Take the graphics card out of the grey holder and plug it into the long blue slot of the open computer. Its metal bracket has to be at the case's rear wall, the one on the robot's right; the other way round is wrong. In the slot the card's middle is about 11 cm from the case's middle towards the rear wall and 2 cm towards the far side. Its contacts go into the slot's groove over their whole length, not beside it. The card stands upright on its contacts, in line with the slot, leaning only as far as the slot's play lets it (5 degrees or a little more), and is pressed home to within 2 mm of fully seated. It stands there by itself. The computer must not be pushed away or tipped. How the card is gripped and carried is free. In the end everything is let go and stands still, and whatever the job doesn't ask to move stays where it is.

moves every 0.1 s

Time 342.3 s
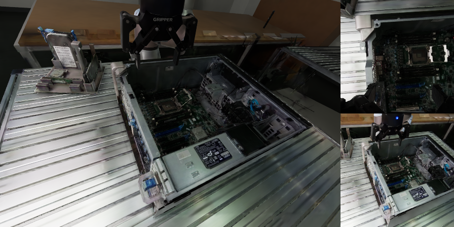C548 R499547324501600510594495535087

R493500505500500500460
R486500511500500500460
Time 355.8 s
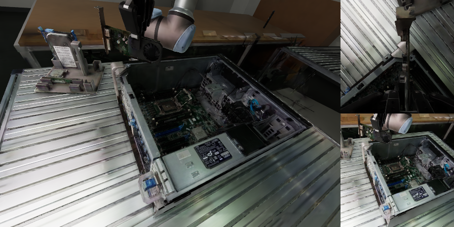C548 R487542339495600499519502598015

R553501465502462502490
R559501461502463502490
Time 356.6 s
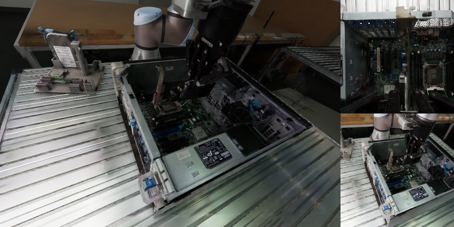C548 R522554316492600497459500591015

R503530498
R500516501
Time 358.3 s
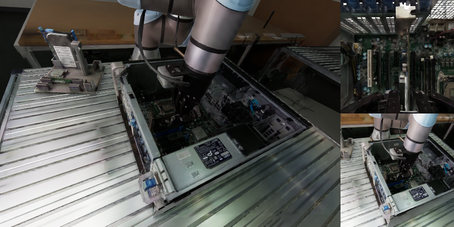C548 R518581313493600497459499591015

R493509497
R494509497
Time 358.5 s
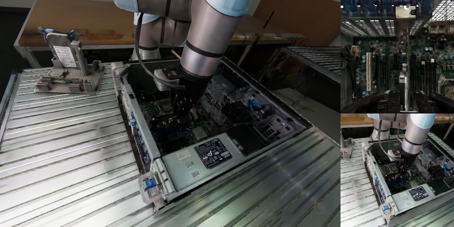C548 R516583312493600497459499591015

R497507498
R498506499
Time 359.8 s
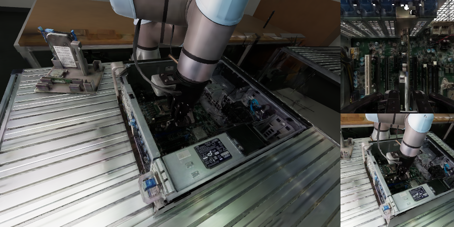C548 R515585312493600498459499591015

R500502500
R500502500
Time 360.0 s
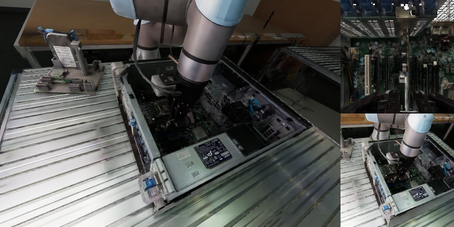C548 R515585312493600498459499591015

R500502500
R500502501
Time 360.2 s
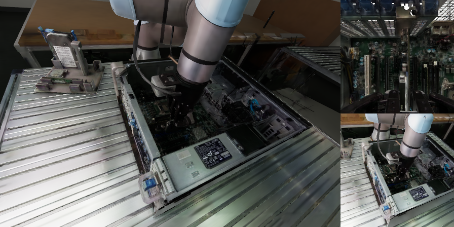C548 R515586312493600498459499591015

R500502500
R500502500500500498490
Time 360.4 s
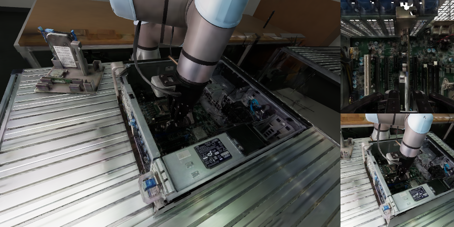C548 R516586312493600498459499591015

R499502500
R499502500
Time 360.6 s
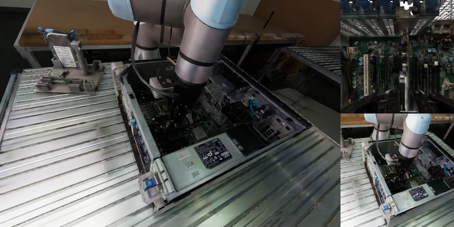C548 R515587312495600498459500591015

R499501499501500499490
hold
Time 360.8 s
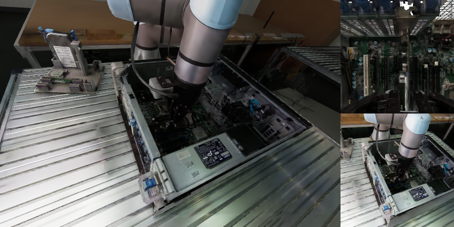C548 R515587312495600498459500591015

R499501499501500498490
R500501500
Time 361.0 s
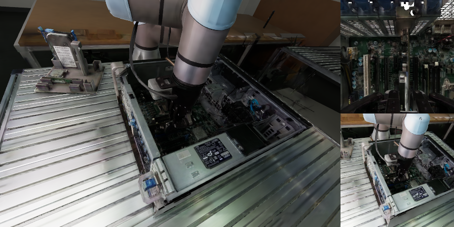C548 R515587312496600499459500591015

R499502500501500498490
hold
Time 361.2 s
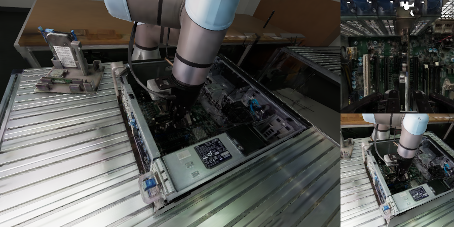C548 R515587312497600499459500591015

hold
R500501500
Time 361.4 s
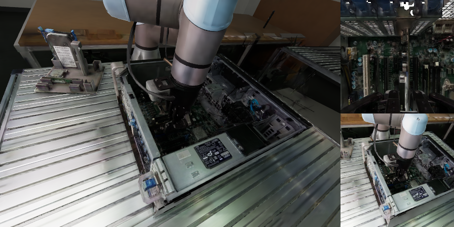C548 R515587312498600499459500591015

hold
R500500500
hold
R500499500
hold
R500499500500500500522
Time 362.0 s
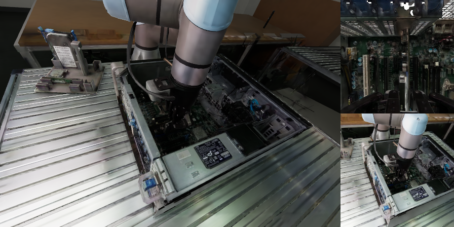C548 R515587312498600500459500591015

R500500500500500500522
R500500500500500500522
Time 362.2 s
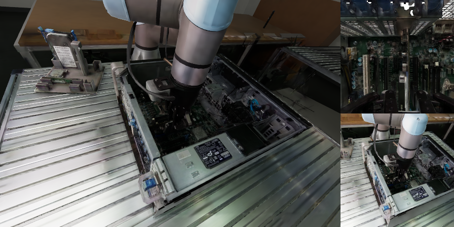C548 R515587312498600500459500591030

R500499500500500500512
R501494500
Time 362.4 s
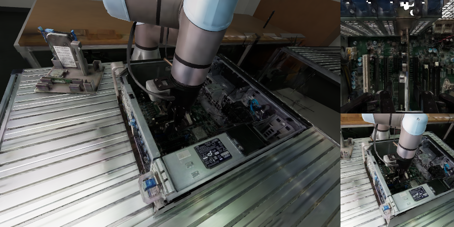C548 R515587312498600500459499591037

R501489500
R502479500
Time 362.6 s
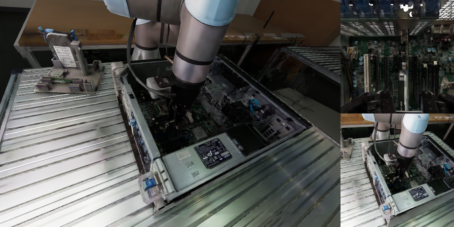C548 R515585312498600500459499591037

R502473501
R503464501
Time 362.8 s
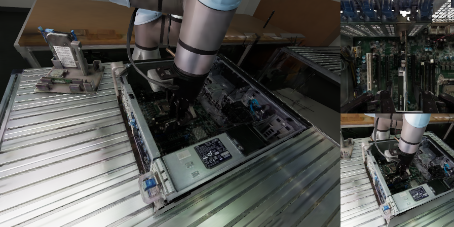C548 R516580312498600500459499591037

R504459501
R504459501
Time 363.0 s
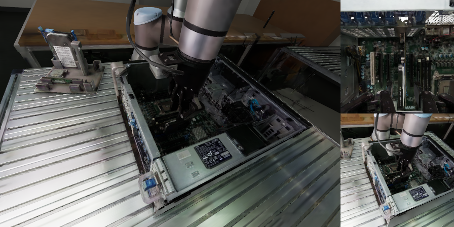C548 R516572313498600500459499591037

R503463501
R502474501
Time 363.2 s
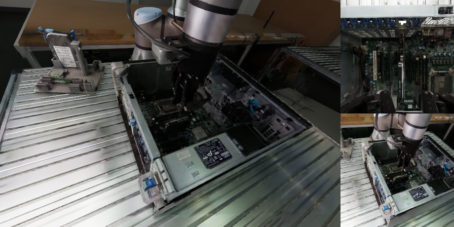C548 R517566313498600500459499591037

R502481501
R501491500
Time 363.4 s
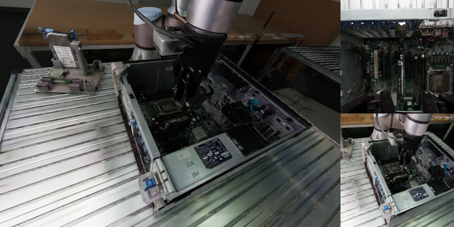C548 R517563313498600500459499591037

R500495500
hold
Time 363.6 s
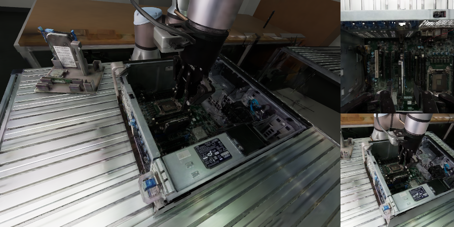C548 R517562313498600500459499591037

hold
hold
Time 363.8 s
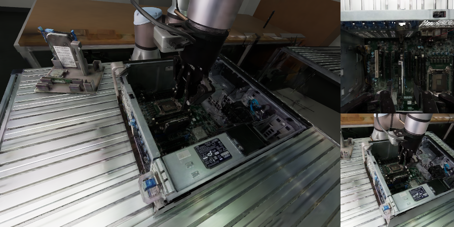C548 R517562313498600500459499591037

hold
hold
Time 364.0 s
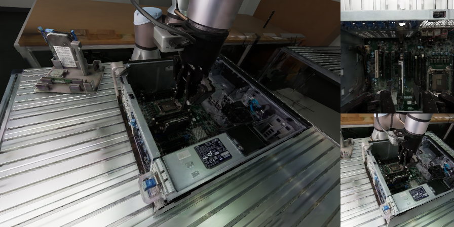C548 R517562313498600500459500591037

hold
hold
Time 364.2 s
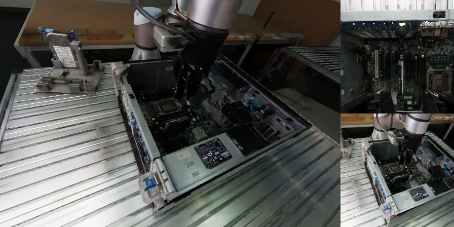C548 R517562313498600500459500591037

hold
hold
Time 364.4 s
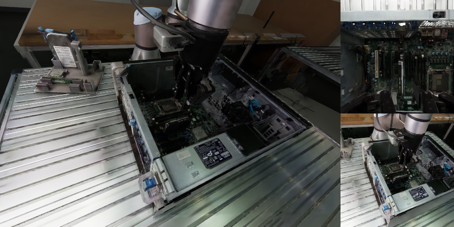C548 R517562313498600500459500591037

hold
hold
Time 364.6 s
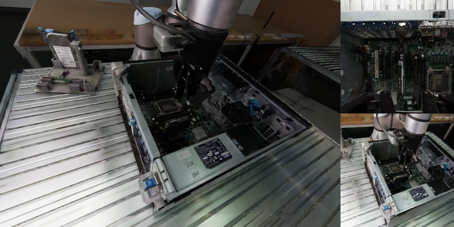C548 R517562313498600500459500591037

done
